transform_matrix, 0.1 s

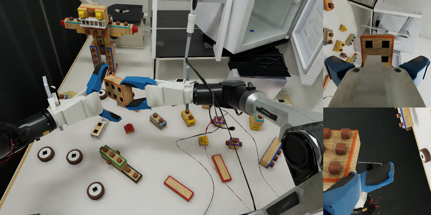R 319 49 248, 26 94 -21, -29 -14 -95, 59. L 339 83 237, 69 -72 -10, 29 15 95, 59. Camera -136 -16 705, 66 -5 -75, -3 -100 5
right matrix: 0.921 -0.293 0.258 0.319 -0.307 -0.136 0.942 0.049 -0.241 -0.946 -0.215 0.248; gripper: 0.059
left matrix: 0.663 0.292 0.690 0.339 0.682 0.146 -0.717 0.083 -0.310 0.945 -0.102 0.237; gripper: 0.059

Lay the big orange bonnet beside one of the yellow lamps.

right matrix: 0.919 -0.300 0.255 0.318 -0.306 -0.138 0.942 0.049 -0.247 -0.944 -0.218 0.249; gripper: 0.019
left matrix: 0.666 0.294 0.686 0.340 0.679 0.144 -0.720 0.083 -0.310 0.945 -0.104 0.237; gripper: 0.091
